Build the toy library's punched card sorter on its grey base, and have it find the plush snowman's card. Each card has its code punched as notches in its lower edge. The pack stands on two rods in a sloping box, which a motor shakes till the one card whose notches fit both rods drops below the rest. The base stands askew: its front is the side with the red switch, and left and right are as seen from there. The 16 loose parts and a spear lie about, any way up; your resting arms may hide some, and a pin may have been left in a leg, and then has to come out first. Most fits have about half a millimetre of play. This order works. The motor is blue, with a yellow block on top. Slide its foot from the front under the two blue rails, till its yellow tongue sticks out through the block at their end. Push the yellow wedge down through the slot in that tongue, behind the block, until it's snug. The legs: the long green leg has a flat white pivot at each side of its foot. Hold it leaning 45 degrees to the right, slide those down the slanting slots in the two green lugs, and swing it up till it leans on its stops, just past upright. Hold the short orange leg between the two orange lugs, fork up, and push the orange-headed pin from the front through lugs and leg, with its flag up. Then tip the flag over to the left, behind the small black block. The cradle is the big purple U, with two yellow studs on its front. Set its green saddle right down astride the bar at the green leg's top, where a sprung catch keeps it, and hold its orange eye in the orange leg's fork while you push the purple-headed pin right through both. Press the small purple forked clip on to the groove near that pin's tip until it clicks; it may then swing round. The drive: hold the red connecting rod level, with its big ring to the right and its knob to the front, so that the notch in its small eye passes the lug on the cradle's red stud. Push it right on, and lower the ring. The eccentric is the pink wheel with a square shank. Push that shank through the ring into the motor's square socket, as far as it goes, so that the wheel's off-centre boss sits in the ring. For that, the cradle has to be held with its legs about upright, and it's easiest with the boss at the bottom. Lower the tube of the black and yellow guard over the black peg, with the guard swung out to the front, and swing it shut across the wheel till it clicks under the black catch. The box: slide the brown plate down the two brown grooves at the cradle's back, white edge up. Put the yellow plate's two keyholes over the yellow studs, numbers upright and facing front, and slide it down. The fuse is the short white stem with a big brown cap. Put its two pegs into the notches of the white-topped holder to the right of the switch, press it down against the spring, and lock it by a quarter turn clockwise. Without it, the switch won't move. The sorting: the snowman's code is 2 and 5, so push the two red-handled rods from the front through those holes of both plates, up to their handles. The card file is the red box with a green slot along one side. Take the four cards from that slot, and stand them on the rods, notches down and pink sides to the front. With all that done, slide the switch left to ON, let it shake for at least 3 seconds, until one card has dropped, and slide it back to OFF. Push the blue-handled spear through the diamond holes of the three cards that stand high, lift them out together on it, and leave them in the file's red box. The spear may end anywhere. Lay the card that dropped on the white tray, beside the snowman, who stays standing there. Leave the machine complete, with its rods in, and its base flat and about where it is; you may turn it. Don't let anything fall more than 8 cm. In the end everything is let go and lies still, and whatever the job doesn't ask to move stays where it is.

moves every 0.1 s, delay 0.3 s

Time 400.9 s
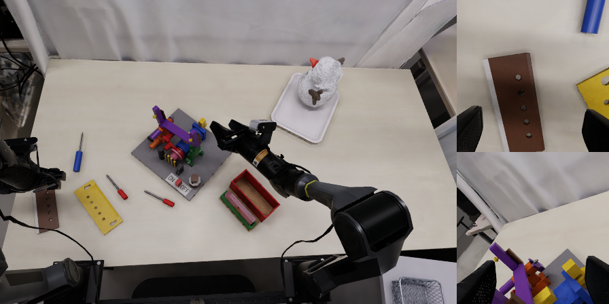C565 R513668348436523574570557543069 L396697304494600503598505518078

L499512475499493498500
L499509483500495499500
L500507486500496499500
L501506488500497499500
L502506488500497499500
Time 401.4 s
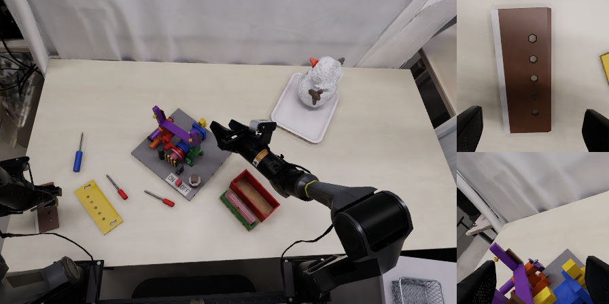C565 R513668348436523574570557543069 L395701294497600500596503528078

L502505489
L502505490500497500500
L501504490
L501505490500497500500
L501504492
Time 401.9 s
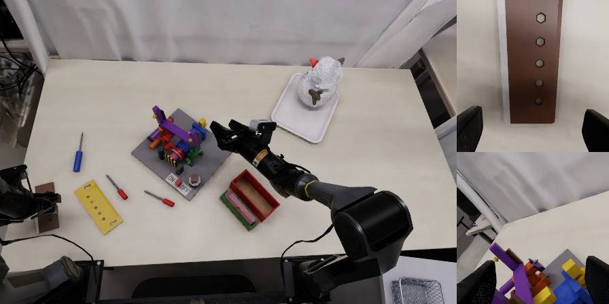C565 R513668348436523574570557543069 L396703289499600499595502532078

L501503495
L501501497
L501501498
L501501498
L501501498
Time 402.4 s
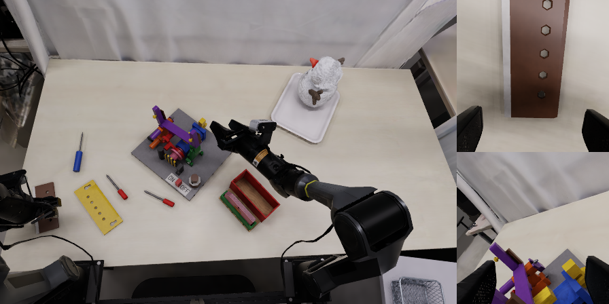C565 R513668348436523574570557543069 L396704288499600499594501534078

hold
hold
hold
hold
L500509499
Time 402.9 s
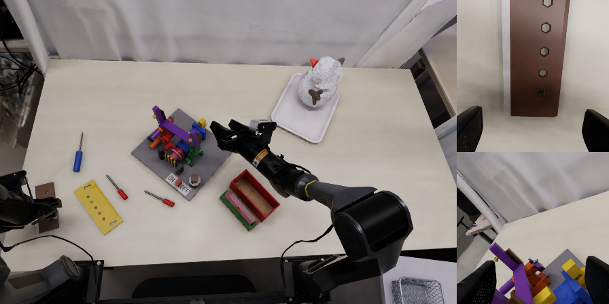C565 R513668348436523574570557543069 L396704287498600499594502534078

L500516499
L500519499
L500518499
L500515500
L500513500499500499500
L500511500
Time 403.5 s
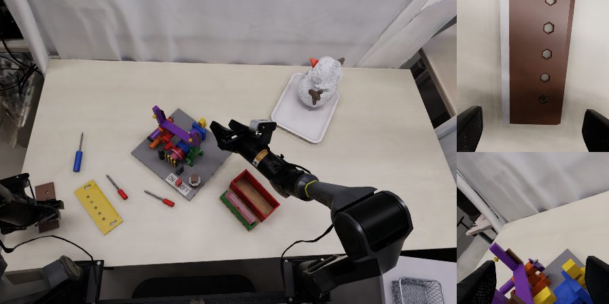C565 R513668348436523574570557543069 L396709287498600500594502534078

L501510499
L501511499
L502511499
L502510499
L502507499
